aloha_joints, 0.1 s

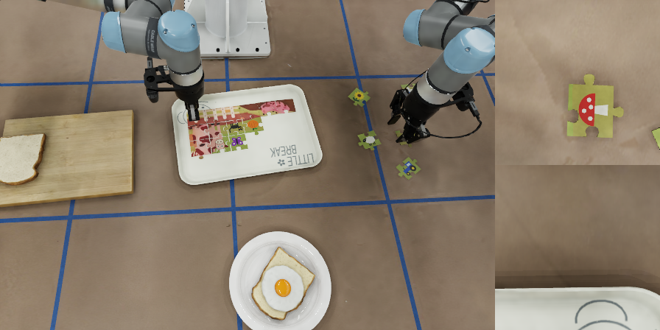R joints 20 -58 98 -88 103 160, 332 -104 17, 0 -1 -100, -99 -10 0, 0. L joints -45 -94 -103 -109 -120 -156, 429 435 54, -1 0 -100, 99 15 -1, 53. Camera 852 -40 828, -41 8 -91, 8 100 5
[-0.780, -1.646, -1.801, -1.903, -2.091, -2.721, 0.61, 0.355, -1.008, 1.711, -1.532, 1.791, 2.790, 0.00]

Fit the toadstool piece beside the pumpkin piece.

[-0.776, -1.636, -1.773, -1.943, -2.089, -2.710, 0.62, 0.355, -1.008, 1.711, -1.532, 1.791, 2.790, 0.00]
